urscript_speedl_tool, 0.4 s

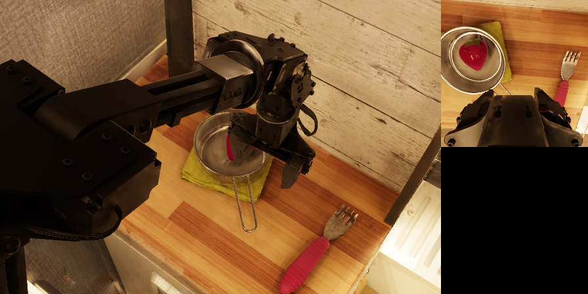R 51 527 326, -2 100 -3, 85 0 -53, 47. Camera 611, 0 83 55, 100 0 0

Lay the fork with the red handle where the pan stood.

speedl(in_tool([-0.051, 0.100, 0.006, 0.01, -0.04, 0.12]), a=5)
rq_move(43)
